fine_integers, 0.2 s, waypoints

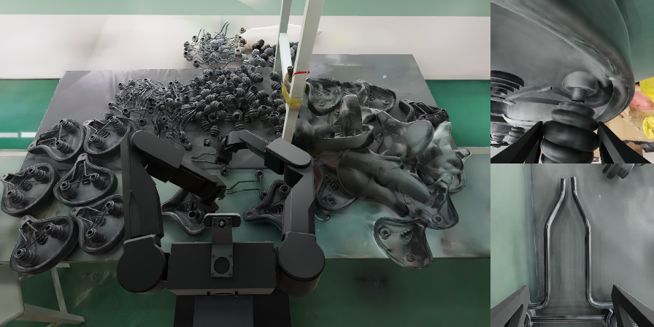R 557 57 59, 14 47 -87, 99 -7 12, 72. L 258 130 83, -38 50 -78, -77 -64 -3, 47. Camera -151 -47 1166, 51 -2 -86, -1 -100 1
55665,5688,5909,-20336,-19483,-6459,7244,25788,12977,8295,-24535,11354,8479,4732

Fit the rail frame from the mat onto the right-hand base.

55589,6070,4512,-20446,-19407,-6420,7440,25855,12966,8201,-24533,11428,8413,3018
